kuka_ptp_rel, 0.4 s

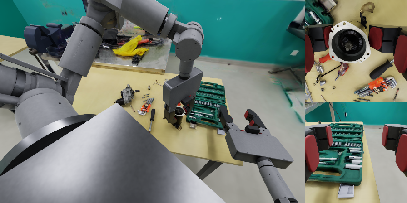R joints 116 -95 32 85 -24 -39 -136, 712 41 143, 80 53 -28, 55 -84 0, 106. L joints -36 75 37 -94 -123 64 40, 515 250 84, 6 -1 -100, -97 23 -6, 51. Torso joints 476. Base. Head 46 48. Camera 118 44 690, 47 48 -75, 71 -70 0

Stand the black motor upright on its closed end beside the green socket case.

L: PTP_REL {A1 0.22, A2 0.02, A3 0.07, A4 0.27, A5 0.09, A6 -0.14, A7 -0.09}
L: GRIP(38.8)
